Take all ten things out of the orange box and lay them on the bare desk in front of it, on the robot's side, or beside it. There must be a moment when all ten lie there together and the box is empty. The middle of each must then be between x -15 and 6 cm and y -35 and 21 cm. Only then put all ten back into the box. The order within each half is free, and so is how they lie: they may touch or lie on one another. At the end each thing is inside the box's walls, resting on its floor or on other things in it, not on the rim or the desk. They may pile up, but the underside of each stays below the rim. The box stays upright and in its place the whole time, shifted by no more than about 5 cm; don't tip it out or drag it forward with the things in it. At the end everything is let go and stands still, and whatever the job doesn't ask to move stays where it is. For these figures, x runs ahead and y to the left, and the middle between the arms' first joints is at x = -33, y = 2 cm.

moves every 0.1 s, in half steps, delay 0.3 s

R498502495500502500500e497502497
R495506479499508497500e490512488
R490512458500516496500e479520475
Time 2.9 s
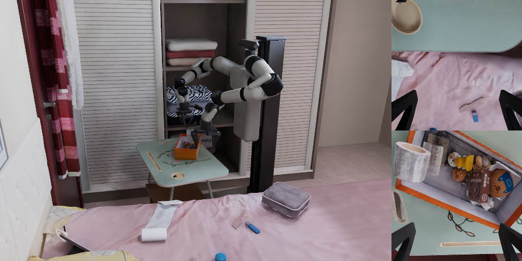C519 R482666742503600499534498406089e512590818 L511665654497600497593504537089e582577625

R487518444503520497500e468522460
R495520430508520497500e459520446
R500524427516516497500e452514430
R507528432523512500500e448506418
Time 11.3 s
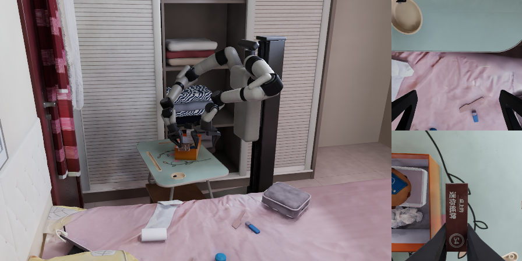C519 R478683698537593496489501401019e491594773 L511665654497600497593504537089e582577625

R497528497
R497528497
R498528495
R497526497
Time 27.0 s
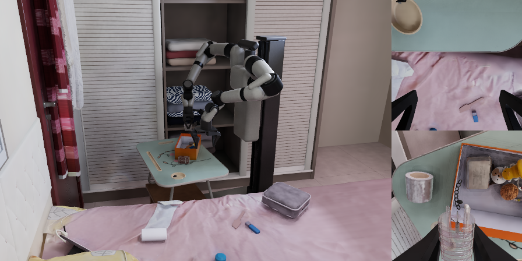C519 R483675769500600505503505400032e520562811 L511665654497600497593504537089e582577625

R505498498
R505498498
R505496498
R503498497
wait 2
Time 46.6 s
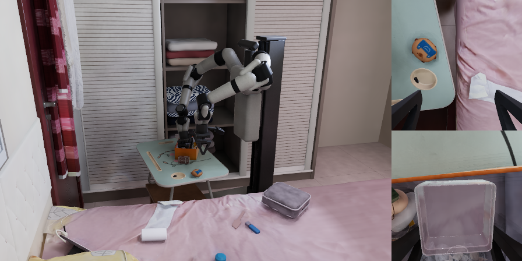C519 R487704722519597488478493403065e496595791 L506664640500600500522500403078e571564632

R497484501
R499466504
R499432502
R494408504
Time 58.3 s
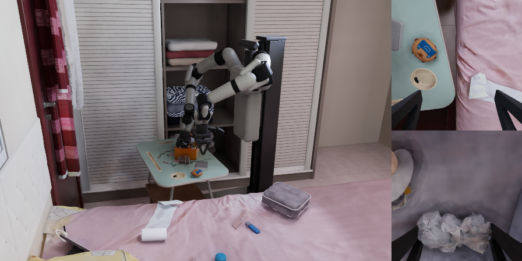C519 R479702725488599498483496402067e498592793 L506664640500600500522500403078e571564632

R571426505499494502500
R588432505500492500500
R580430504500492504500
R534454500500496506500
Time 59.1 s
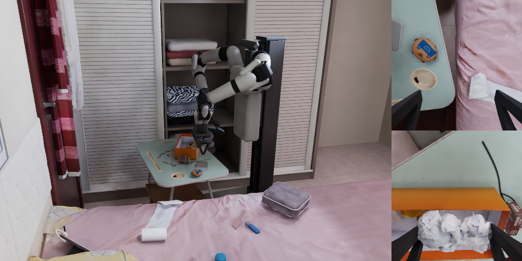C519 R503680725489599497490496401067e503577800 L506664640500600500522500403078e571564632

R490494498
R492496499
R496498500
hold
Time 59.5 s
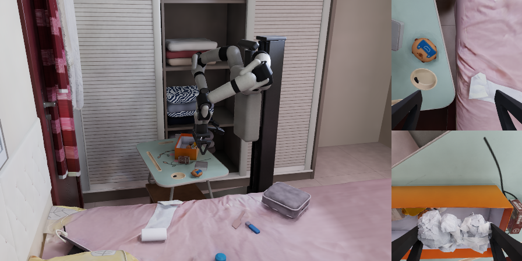C519 R502680725489599497489496401067e503577800 L506664640500600500522500403078e571564632

hold
R522508498e495504492
R560524499e485510473
R578528497e481512465
R549512489497494497500e489508479
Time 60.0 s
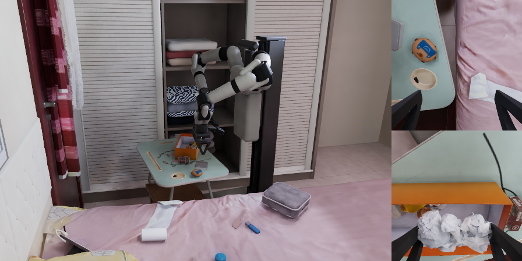C519 R501679726487599498488496401067e503577800 L506664640500600500522500403078e571564632

R506496485
R499496491
R502498494
R502500494
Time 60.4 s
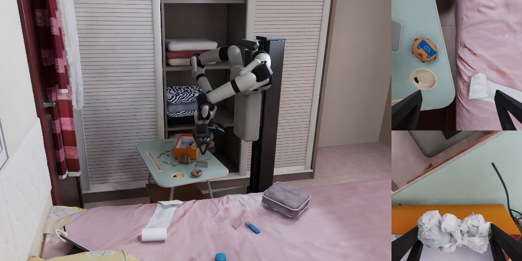C519 R511684727488599499488498401067e501579796 L506664640500600500522500403078e571564632

R502500494
R501500496
R503500497
hold
hold
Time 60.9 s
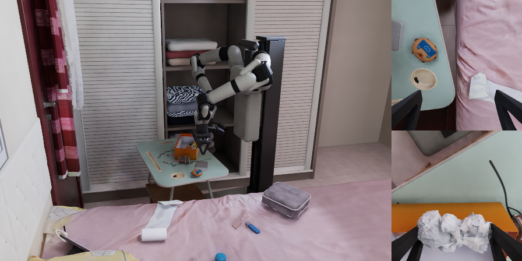C519 R511683727488599499488497401067e501579796 L506664640500600500522500403078e571564632

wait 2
R501512498
R501524498
R499532502
R499526504
R501524503
R499528502
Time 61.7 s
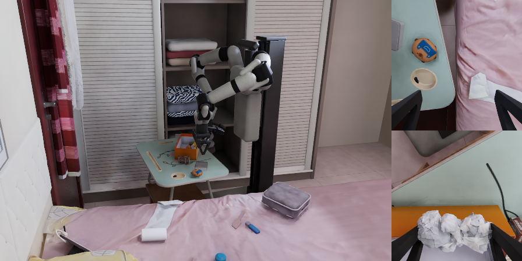C519 R511686725488599497490496401067e500581794 L506664640500600500522500403078e571564632

R499534504
R500534504
R500532504
R501532503
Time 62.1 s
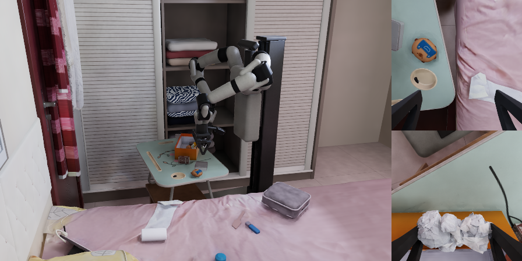C519 R511691725487599497489496401067e499584793 L506664640500600500522500403078e571564632

R501524503e502526505
R501524503e502526507
R500528506
R499534513
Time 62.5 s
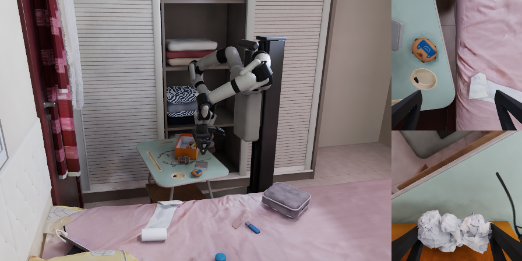C519 R511696725487599497490496401067e498589791 L506664640500600500522500403078e571564632

R500530504
R503522499
R500516500
R499508502500500500517
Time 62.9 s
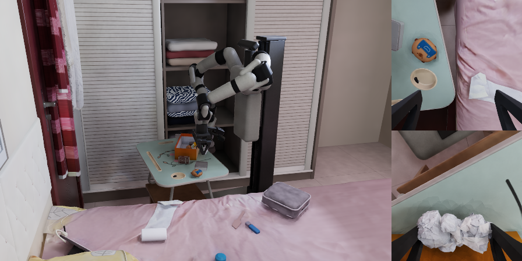C519 R511701726487599498489497401067e498594792 L506664640500600500522500403078e571564632

R497504501500500500517
R497490501500502500510
R497476503
R499452504
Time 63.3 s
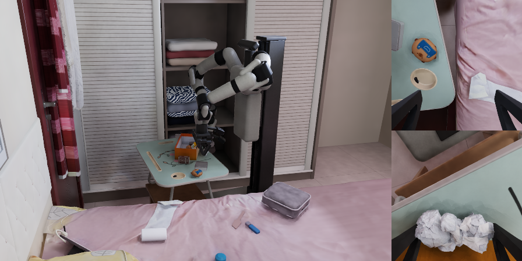C519 R511704726488599497489496401082e498595791 L506664640500600500522500403078e571564632

R493436508
R485422516503500497495
R480418525504498491495
R448426540505498482492
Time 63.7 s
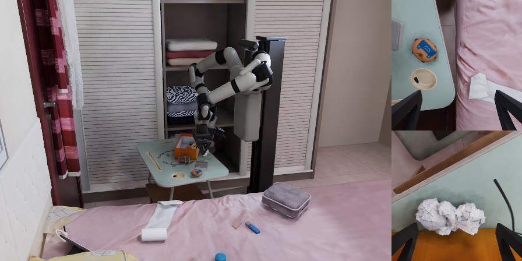C519 R511695724487599495490494401083e500589794 L506664640500600500522500403078e571564632

R429438552505498476492
R445470543505502487492
R476494525503504497492
R510504508501500496492
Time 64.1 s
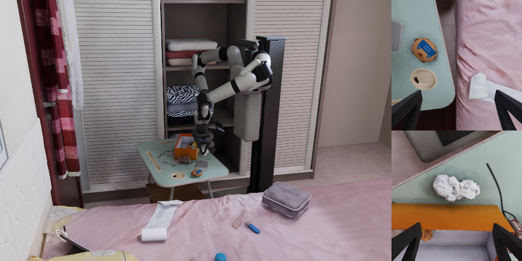C519 R507681728499600496494496400074e504577800 L506664640500600500522500403078e571564632

R509502505501500496492
R506502502501502496492
R506502502501502498492
R503502503501500498492
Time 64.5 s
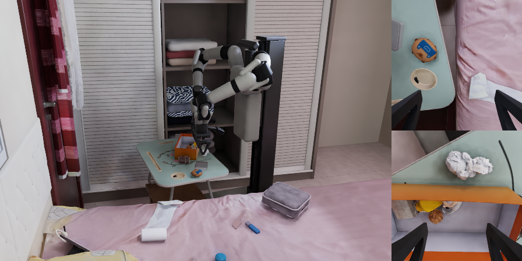C519 R501679732501600497493497400061e507572803 L506664640500600500522500403078e571564632

R501500503500500500492
R499500502500500500495
hold
hold
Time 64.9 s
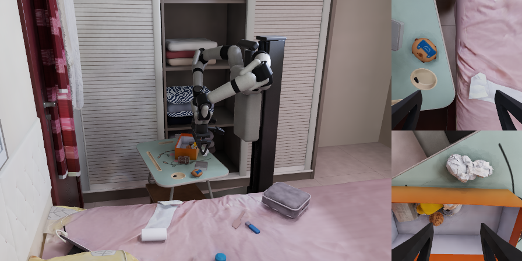C519 R502679732502600497493497400047e507572803 L506664640500600500522500403078e571564632

hold
R494506504501500498500e498502499
R482520513502498494500e493508495
R466536523504496489500e486516491
R450544530503494486500e482522485
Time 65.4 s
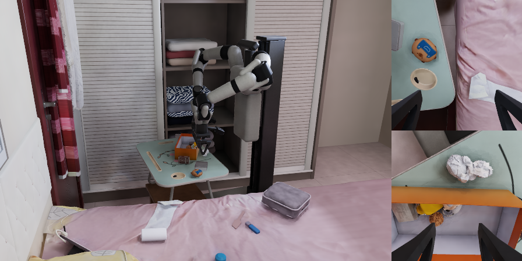C519 R502679732503600497493498400045e507573803 L506664640500600500522500403078e571564632

R450544530501494481500e479524481
R454538532499498480500e479526481
R460530526498500482500e482526485
R472522517497500484500e486522486
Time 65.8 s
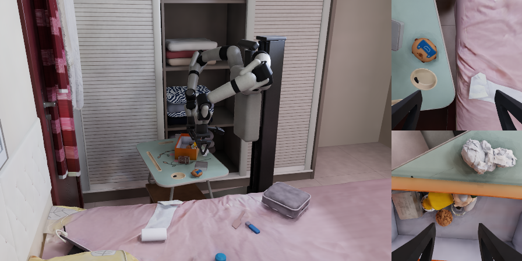C519 R493687739513599501497501400045e504576801 L506664640500600500522500403078e571564632

R486512508496500488500e489516489
R496504499496500494500e496506494
R500500494
R500500494
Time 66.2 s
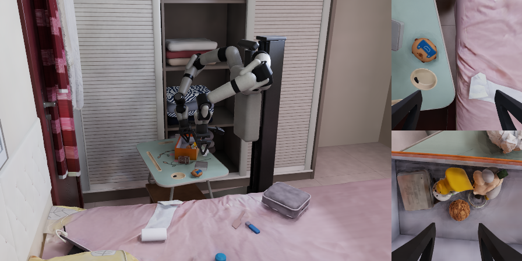C519 R486692745523597500497501400045e502579799 L506664640500600500522500403078e571564632

R500500496
R500500496
hold
hold
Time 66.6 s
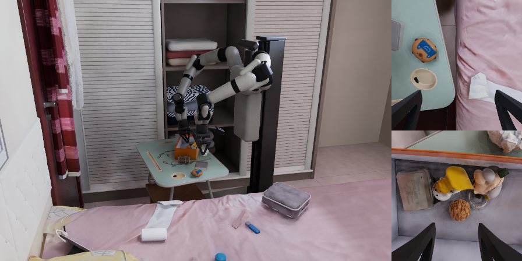C519 R486692744524597499497500400045e501580799 L506664640500600500522500403078e571564632

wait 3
R501510498
R501520496
R503528499
R499530497
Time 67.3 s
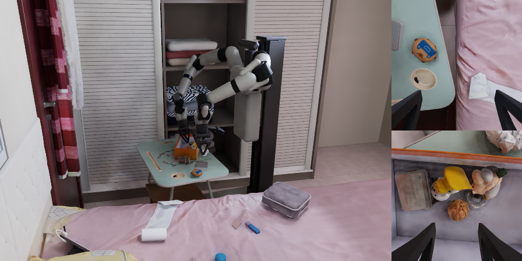C519 R486692744524597499497499400045e501580798 L506664640500600500522500403078e571564632

R494532500
R494530498
R496530500
R496530500
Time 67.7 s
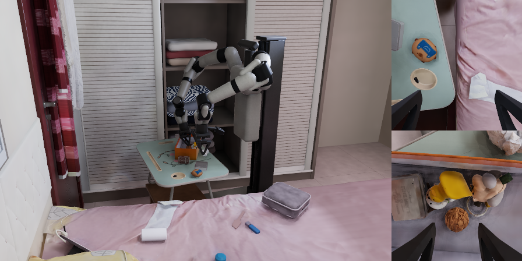C519 R487697743525597498497499400045e500584797 L506664640500600500522500403078e571564632

R496522500
R496514499
R494508498501500503460
R491504501500500504460
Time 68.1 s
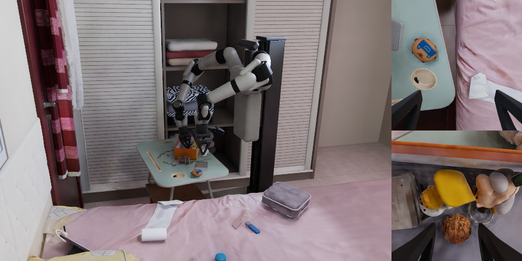C519 R487703743525597498497499400045e499588795 L506664640500600500522500403078e571564632

R493502502500500504470
R493502502501500503471
R490502503501500503471
R493502502501500503471
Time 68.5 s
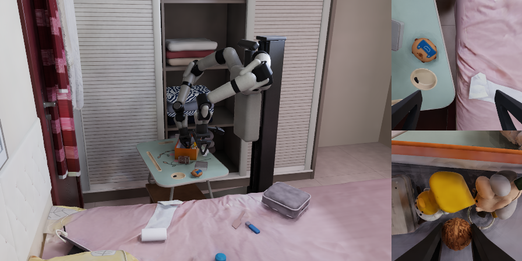C519 R488704743526597498497499400029e498589795 L506664640500600500522500403078e571564632

R490494503
R486488503
R487472501
R490460503
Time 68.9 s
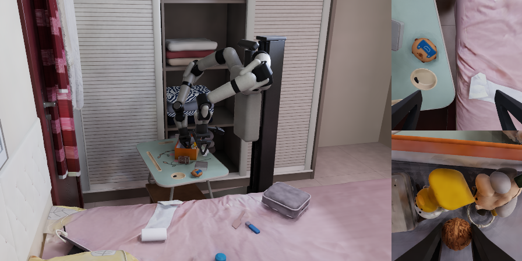C519 R487704743525597498497499400029e498588795 L506664640500600500522500403078e571564632

R495434502
R501418503
R510406491500506500490
R520404482502512501490
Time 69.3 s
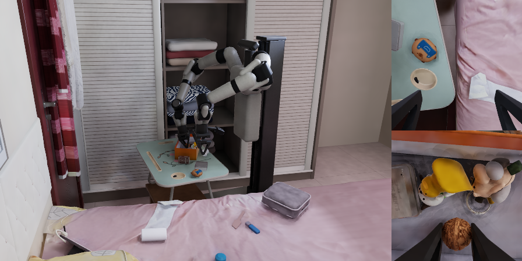C519 R485699743524597498497499400029e499585796 L506664640500600500522500403078e571564632

R537416458502524501490
R547428443502532501490
R560436437501534498490
R560436437501534498490
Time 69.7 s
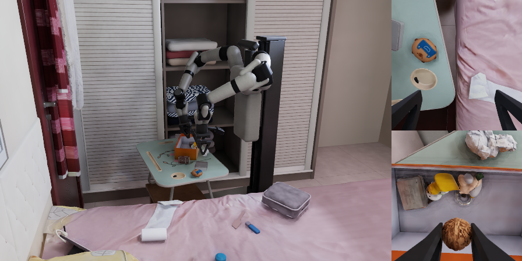C519 R488682738524597497490499401029e503574800 L506664640500600500522500403078e571564632

R534460466500518500490
R511486493
R499500508
R502500505
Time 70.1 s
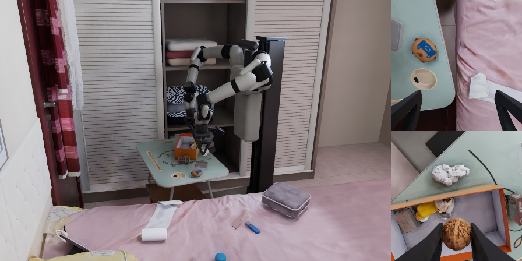C519 R500668724522597490467498406029e507568801 L506664640500600500522500403078e571564632

R503498503
R503498503
hold
hold
